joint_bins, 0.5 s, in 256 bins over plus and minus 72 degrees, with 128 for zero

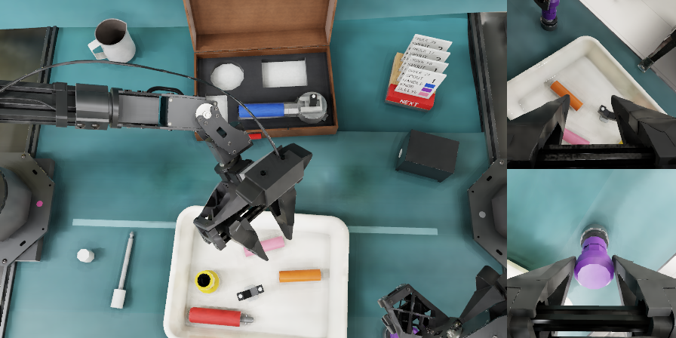R joints 40 0 32 0 58 -174, -197 -230 81, 4 -3 -100, -84 -55 -2, 37. L joints 9 14 10 -61 55 80, -74 -26 177, -66 -46 -60, -68 70 22, 41. Camera -159 -11 792, 30 3 -95, 2 -100 -2

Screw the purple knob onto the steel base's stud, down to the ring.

128 129 126 127 128 128 0 128 128 128 128 128 128 150
